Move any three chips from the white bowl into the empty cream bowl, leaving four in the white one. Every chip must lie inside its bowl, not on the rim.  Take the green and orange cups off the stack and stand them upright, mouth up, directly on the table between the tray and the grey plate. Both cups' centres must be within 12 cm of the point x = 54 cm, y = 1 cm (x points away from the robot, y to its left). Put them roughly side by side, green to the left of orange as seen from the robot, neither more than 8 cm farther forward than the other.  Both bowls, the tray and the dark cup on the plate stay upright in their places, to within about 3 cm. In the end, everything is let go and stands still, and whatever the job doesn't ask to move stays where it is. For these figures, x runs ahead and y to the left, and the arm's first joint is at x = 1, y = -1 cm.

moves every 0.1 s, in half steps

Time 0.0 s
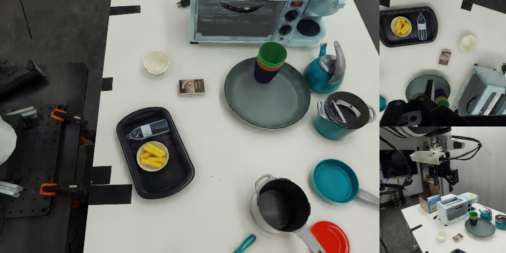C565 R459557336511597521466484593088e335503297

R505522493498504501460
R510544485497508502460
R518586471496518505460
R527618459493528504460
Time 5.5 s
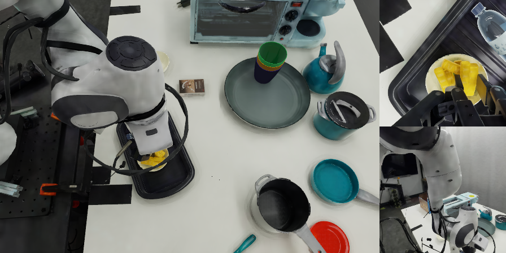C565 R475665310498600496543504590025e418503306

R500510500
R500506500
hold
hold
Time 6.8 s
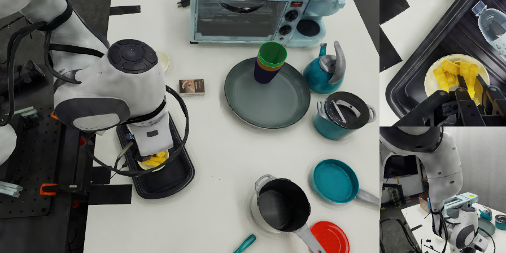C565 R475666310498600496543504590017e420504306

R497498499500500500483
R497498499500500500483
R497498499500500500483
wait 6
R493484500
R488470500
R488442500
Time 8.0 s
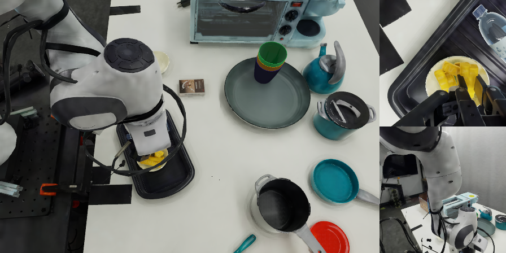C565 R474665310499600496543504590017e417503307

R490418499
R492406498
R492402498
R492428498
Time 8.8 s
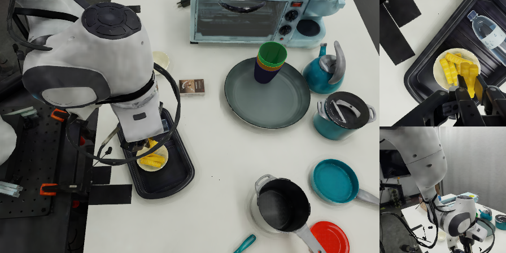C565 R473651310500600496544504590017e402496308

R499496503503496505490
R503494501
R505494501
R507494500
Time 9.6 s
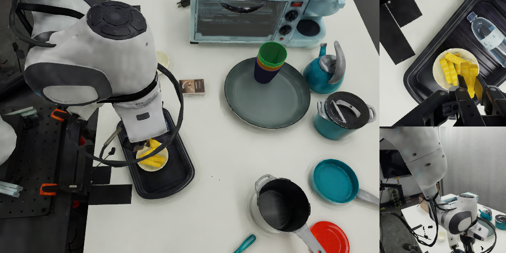C565 R473650310498600497542504591017e401495308

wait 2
R499504526
R499504551499498498490
R497504596501496497490
R497504631500496496490
R499504655500494496490
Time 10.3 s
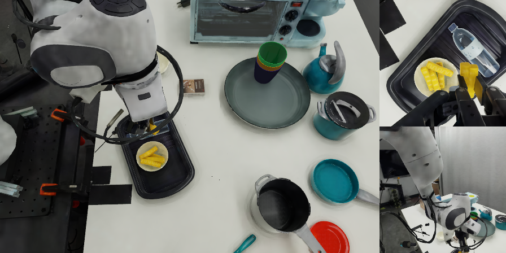C565 R473650323499600497539503592017e401495311

R500504664499494494490
R503506662499494494490
R504510659499494494490
R505512657499494494490
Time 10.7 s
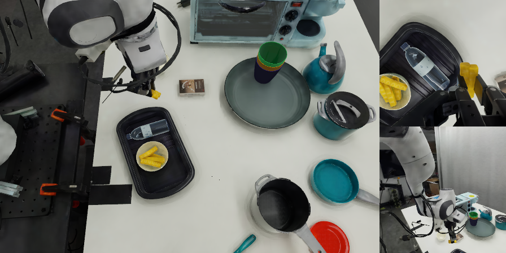C565 R472648347502600497534502594017e402496316

R505514657500494496490
R504520659500494496490
R504524659500494496490
R503552646500494496490
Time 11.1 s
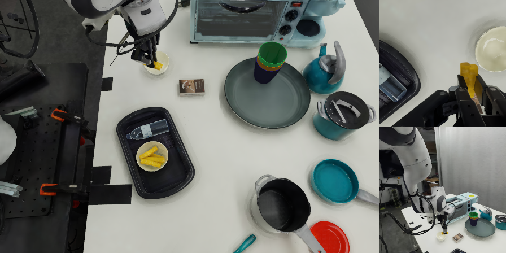C565 R472649370505600498529500596017e407499322

R502580632498494497490
R501606587
R505622548
R508614523
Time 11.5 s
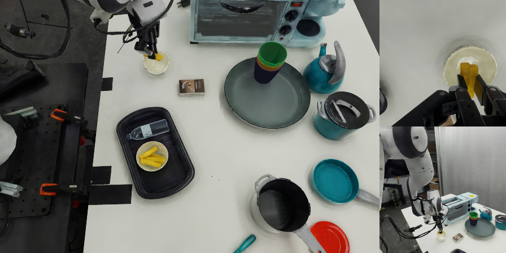C565 R470659382506600496526502597017e417506329

R510598510
R509566511
R507540512
R504522514504502495490
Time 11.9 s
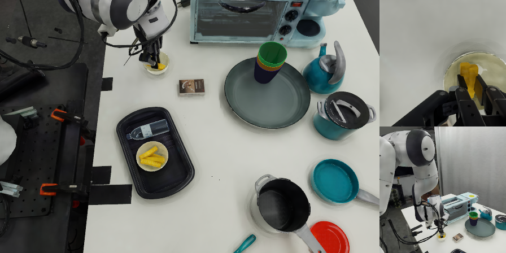C565 R472668382504600496526503596017e423511333

R503512512504502495490
R499512510504500495514
R498512508502500496512
R497512506502502496512
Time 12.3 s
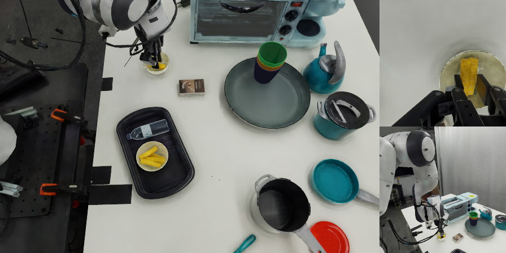C565 R472668383506600497526501597027e423512334

R495510503
R497506502
hold
hold
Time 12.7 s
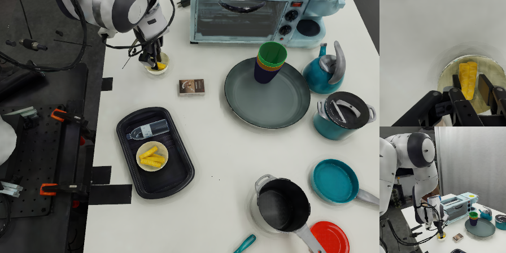C565 R472670384507600498527500596029e424512334

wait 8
R499470498
R499444498
R499402482499498505500
R496370461494494510500
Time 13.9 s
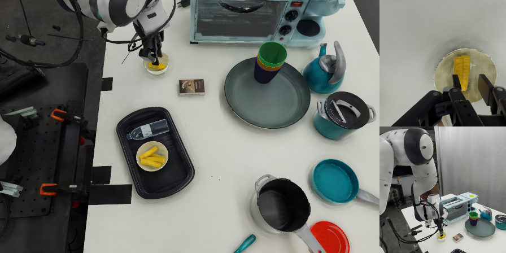C565 R473663384507600499528499596029e421509332

R499378410492490514487
R500398371493488516487
R497440338492488518490
R494472328491488521500
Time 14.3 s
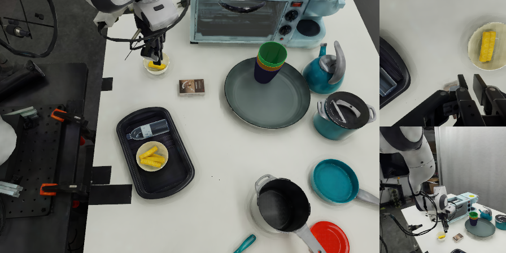C565 R476650367502600495524504597016e411501322

R495494330492486523500
R496502336495486524500
R499504341495486524500
R502502342497486523500
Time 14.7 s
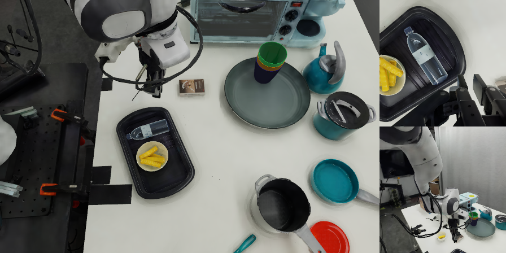C565 R477651341493599490519511598016e409499315

R504500346497486523500
R505500347497486523500
R506500358498486520500
R511500367498488517500
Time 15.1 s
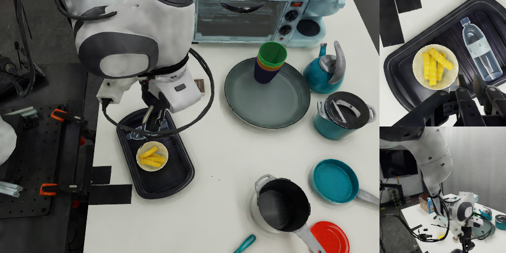C565 R477651317485598488513514598016e410499310

R513500394499488514500
R512502417498490513500
R511504455499492510500
R509506479501492509500
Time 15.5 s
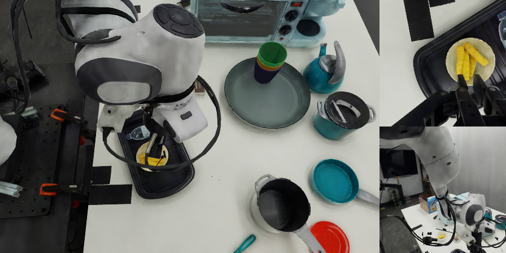C565 R478651305482597486511516598016e411499307

R507504496502494508500
R506504499501494506500
R506502499501494506500
R506502499501494506500
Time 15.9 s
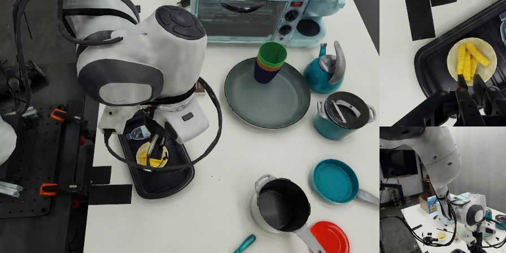C565 R478651304481597486509516598016e412500307

R506502499501496506500
R504504500
R503504501
hold
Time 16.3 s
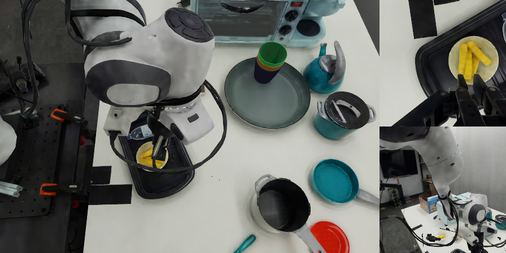C565 R479652304479597486507516598016e413500307

R498500504
R498498504
R498496504
R498496504
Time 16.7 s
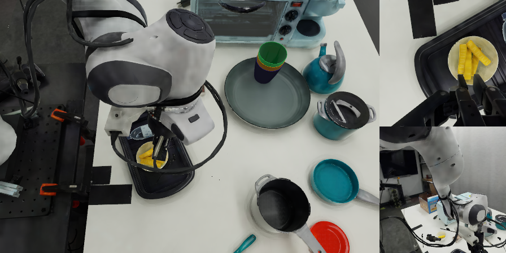C565 R479652304479597486507516598016e414501307

R497496502
R498496501
hold
hold
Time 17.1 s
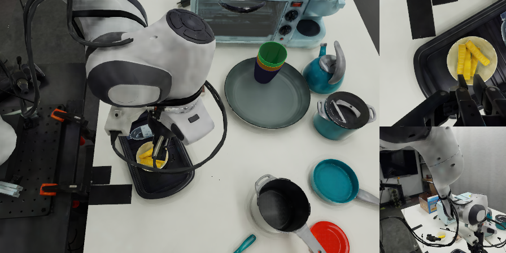C565 R479652304479597486508516598016e414501307

R497520499
R497546499
R497564499
R500580500
R503578498
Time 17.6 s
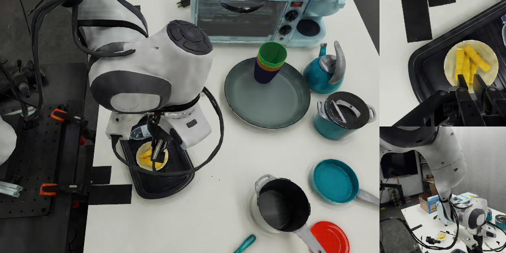C565 R477658305477597487507515599016e417503306

R509570495
R513548495497500495500
R516532495496500493500
R517520497494500494500
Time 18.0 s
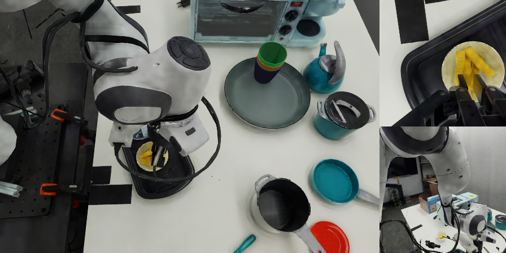C565 R477664305477597488507514599016e422506306

R516514495494502494500
R514514496494502494500
R511514496494502494500
R508514498
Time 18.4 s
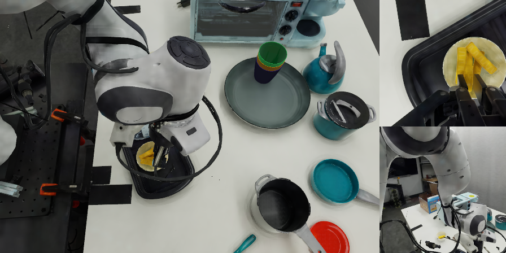C565 R478664304479597487508515599016e423506306

R504510500
R503512501
R503514501
R502514499
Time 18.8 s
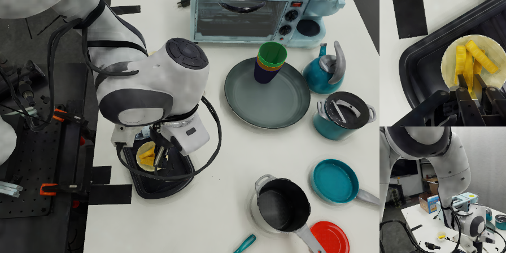C565 R479666304480597486508516598016e424507306

R502510499
R502506499501500502495
R502502499500500500495
hold
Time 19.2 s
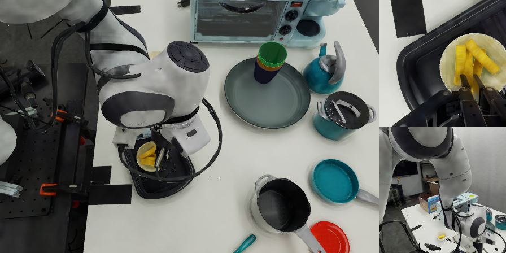C565 R479668304480597486508516598011e426508306

hold
hold
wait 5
R497498499500498500489
R497498499501498502489
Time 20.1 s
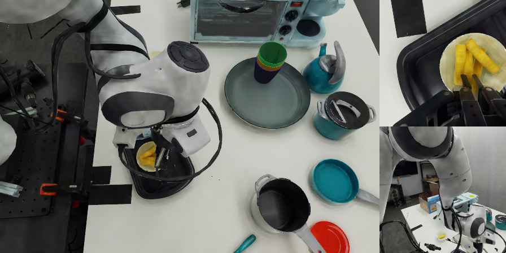C565 R479668304480597486508516598009e426508306

R497498499501500502491
R497498499501500502492
R497498499501500502492
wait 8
R499498503
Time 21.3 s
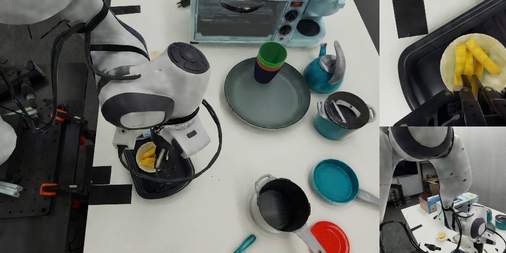C565 R479668304479597486508516598008e425508306

R499498503
R495482503
R490468503
R488438503
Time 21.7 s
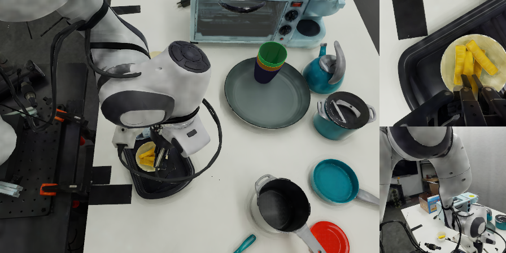C565 R478666304478597486508516598008e424507306

R487412501
R488402500
R487400498
R487430498
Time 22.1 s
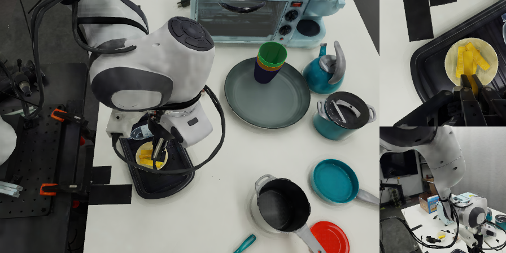C565 R478654305478597486508516598008e416502307

R487458498
R488484500
R490496499
R493500500
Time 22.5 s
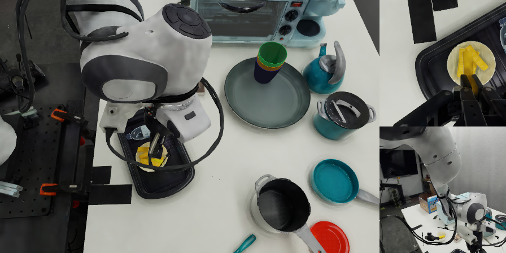C565 R477650304478597486508516598008e411499307

hold
hold
hold
hold
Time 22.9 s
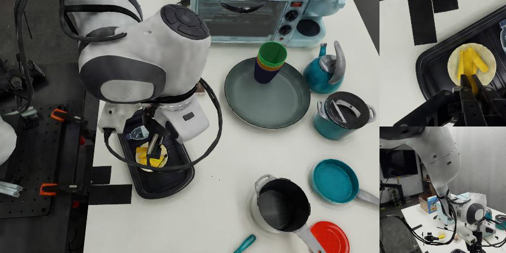C565 R476650304478596486508516598008e411499307

hold
hold
hold
R503502501
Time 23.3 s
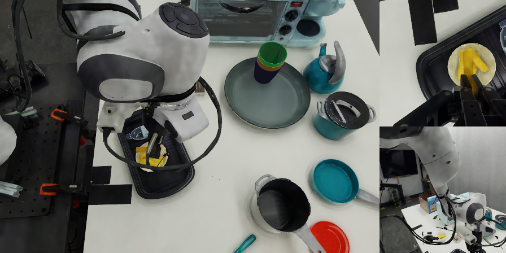C565 R476650304478597486508516598008e410499307

R503504501
R502504527501498497492
R501502555502496499492
R499502599503494498492
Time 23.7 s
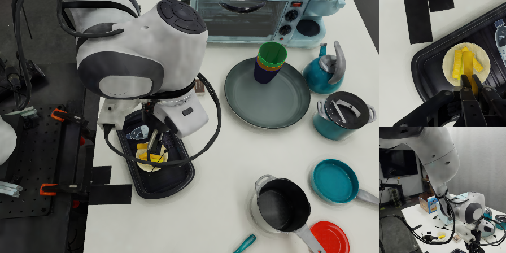C565 R477650308479597487506515599008e410499308

R499500634504492500492
R497500656504492500492
R498502665503492501492
R502502665503492501492
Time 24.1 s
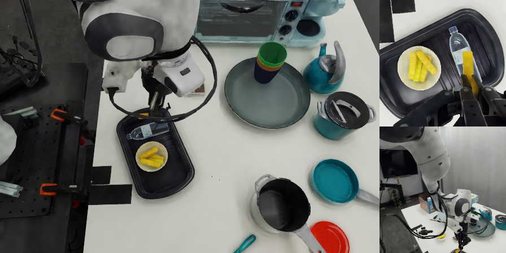C565 R475649330481598489500511599008e410499313

R505504665503492501492
R507508664502492503492
R507510664503492505492
R504514664503492505492
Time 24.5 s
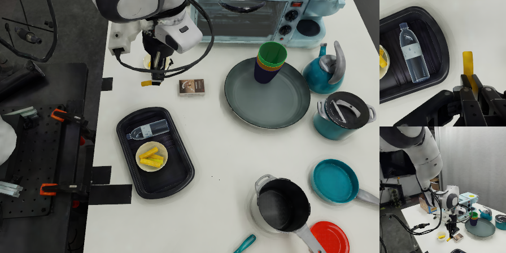C565 R475649355484598491493508599008e412501319

R502518665501492506492
R502536660500492507492
R501554659500494507492
R502584612498496508492
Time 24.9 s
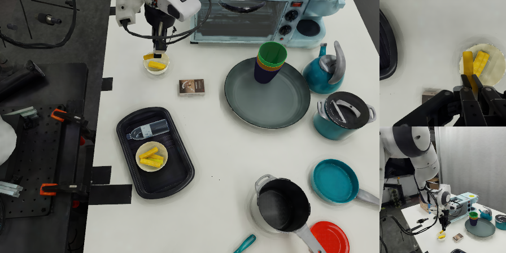C565 R474651378484599494487504599008e418505325

R504606567497498506492
R509606527494500506492
R515598505494502501492
R517568502493504500492
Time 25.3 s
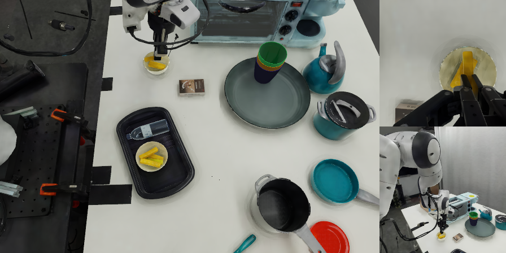C565 R473663383481598494485503599008e426513329

R515544503495502499492
R515524505494502497492
R512516505494502497492
R511514503494502497514
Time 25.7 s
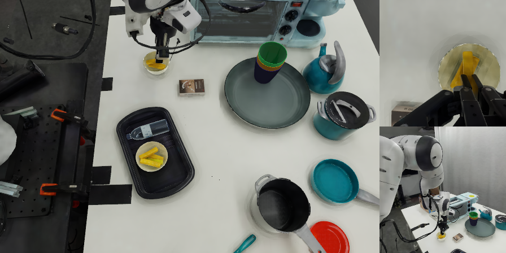C565 R474665384481598495486503599008e428515330

R509516499492502498512
R507516500495502499512
R503514501
R502508499
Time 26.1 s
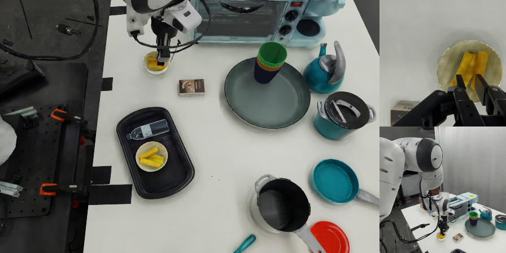C565 R475667384482598493487505599021e429516332

hold
hold
R499496498
R497496499
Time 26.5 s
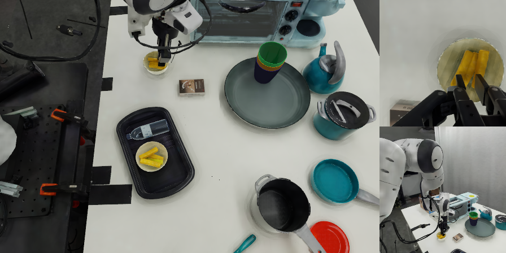C565 R475667384482598492487505599021e429516332

R496496498
R496496498
R496496498
R496496498
R496496498
R496496498
R497496499
R497496499
R497470499
R497444499
R504400500501496497500
R508364498503496494500
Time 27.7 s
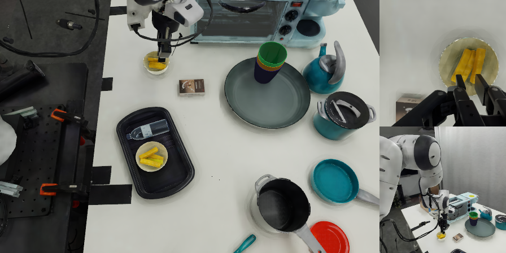C565 R476660384483598491486507599021e426513331

R527348494507494489540
R542344489508490486540
R572368481510488485540
R596396479512486484540
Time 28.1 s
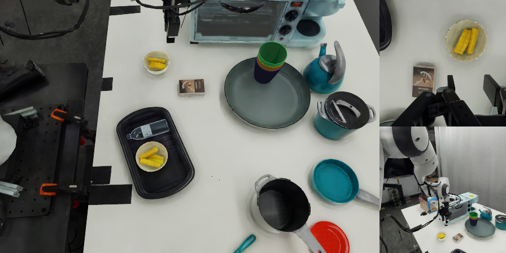C565 R485638383492599492483506598047e416504326

R624434479513486486540
R644466482513486486537
R658494485512486484527
R667514489511484482518
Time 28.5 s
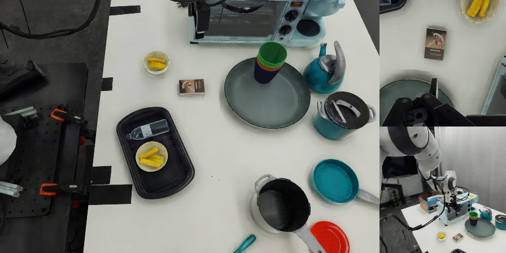C565 R504629379501600496478504598084e417504323

R677528495512484481509
R681534498511482480500
R685536497511482480500
R688534498511484480500
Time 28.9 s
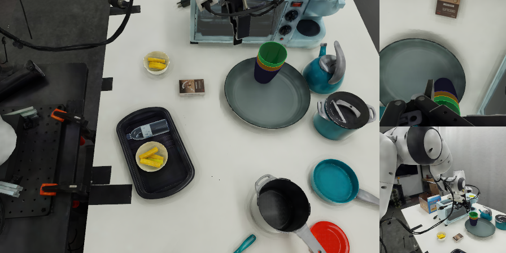C565 R526630376510599501473502596088e427511323

R677532500511484482500
R668532500509486483500
R639530501508488486500
R615530503505490488500
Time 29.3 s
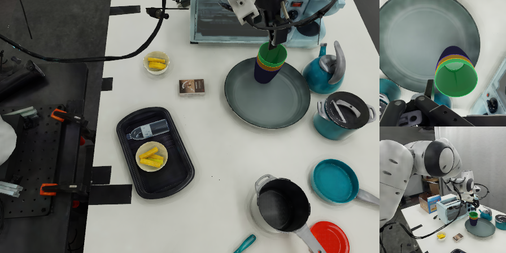C565 R547631375517598505469501595088e436521324

R579526505505492493500
R551522505503492494500
R531520505502494496500
R520518502501494497500
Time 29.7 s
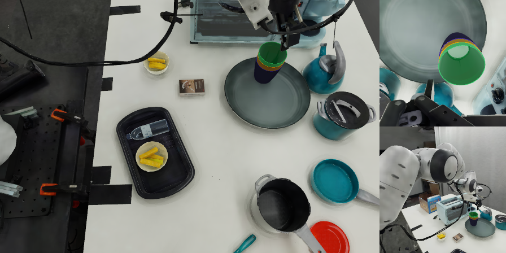C565 R553632375519598506468500595088e440525324

R517516502
R514516501
R512516500
R510514501
